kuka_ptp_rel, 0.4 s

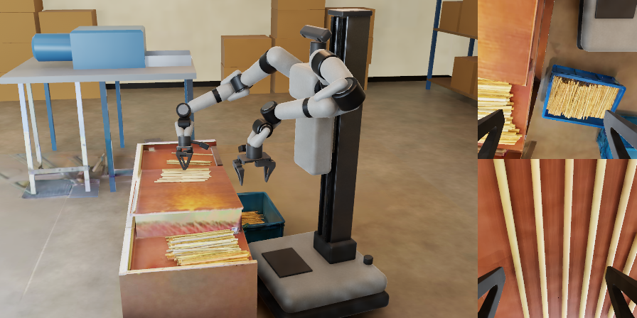R joints -32 52 -32 -64 -88 -66 -10, 411 -377 49, 6 24 -97, 32 91 24, 89. L joints -53 72 -74 -141 -6 57 -57, 308 173 178, 0 -1 -100, -100 2 0, 89. Camera 933 1690 857, -33 -88 -34, -94 35 0

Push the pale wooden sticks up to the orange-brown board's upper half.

R: PTP_REL {A1 0.61, A2 -1.23, A3 0.76, A4 0.91, A5 -1.79, A6 0.22, A7 0.62}
L: GRIP(88.8)
